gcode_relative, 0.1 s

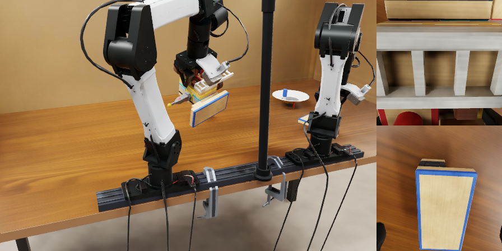R 135 -392 105, 6 3 -100, -38 92 1, 95. L 176 95 248, 41 -6 -91, -33 92 -20, 63. Camera -722 420 517, 87 -30 -40, -33 -95 -1

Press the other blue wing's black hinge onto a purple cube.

T1 G91 G1 X-0.3 Y-0.5 Z0.1 A-0.1 B0.2 C0.0 S95.6
T2 G91 G1 X0.0 Y0.0 Z0.0 A0.0 B0.0 C0.0 S22.7
